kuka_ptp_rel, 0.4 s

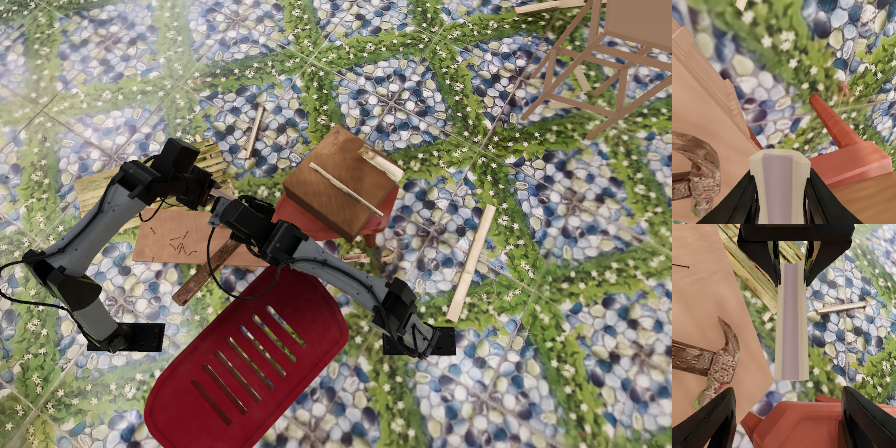R joints 61 120 118 -44 12 -16, 308 48 390, 51 49 -70, 85 -41 34, 63. L joints -33 117 114 -66 5 -95, 389 152 335, 25 -28 -93, 83 -43 35, 29. Camera 57 -181 1199, 27 0 -96, 1 -100 0

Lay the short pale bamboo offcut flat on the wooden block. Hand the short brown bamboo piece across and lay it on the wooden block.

R: PTP_REL {A1 -0.03, A2 -0.18, A3 -0.09, A4 -0.13, A5 -0.09, A6 0.00}
R: GRIP(64.0)
L: GRIP(0.0)
